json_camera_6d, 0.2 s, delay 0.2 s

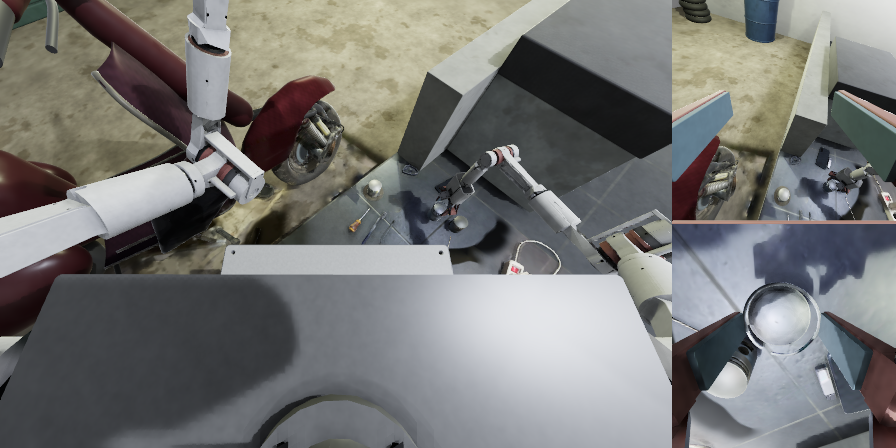R 443 -71 962, 0 37 93, -14 -92 37, 61. L 59 -494 392, 57 -48 67, 81 44 -37, 78. Base. Camera 947, 0 -37 -93
{"right": {"position": [0.443, -0.071, 0.962], "rotation": [-0.990, 0.129, -0.055, -0.141, -0.919, 0.368], "gripper": 0.061}, "left": {"position": [0.059, -0.494, 0.392], "rotation": [0.116, -0.755, -0.646, 0.814, 0.445, -0.374], "gripper": 0.078}, "base": [0.000, 0.000, 0.000]}

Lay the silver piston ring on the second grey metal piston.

{"right": {"position": [0.445, -0.067, 0.969], "rotation": [-0.990, 0.133, -0.053, -0.143, -0.919, 0.367], "gripper": 0.050}, "left": {"position": [0.059, -0.494, 0.392], "rotation": [0.116, -0.755, -0.646, 0.814, 0.445, -0.374], "gripper": 0.078}, "base": [0.000, 0.000, 0.000]}
